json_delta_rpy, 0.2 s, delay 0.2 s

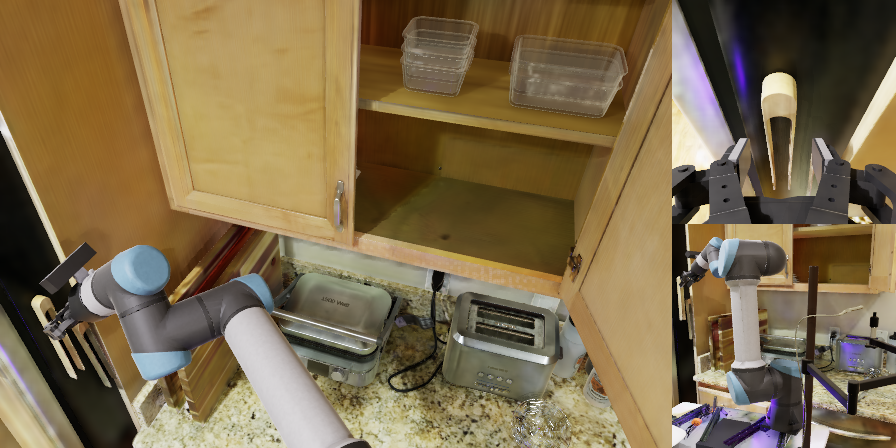R 226 675 509, 0 76 -64, 100 0 0, 46. Camera -208 11 1226, 74 25 -63, 32 -95 0

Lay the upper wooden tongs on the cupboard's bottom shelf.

{"arm": {"position": {"x": 0.1, "y": 4.9, "z": -1.6}, "rotation": {"roll": -0.1, "pitch": 0.0, "yaw": -0.3}, "grip": 0.01}}
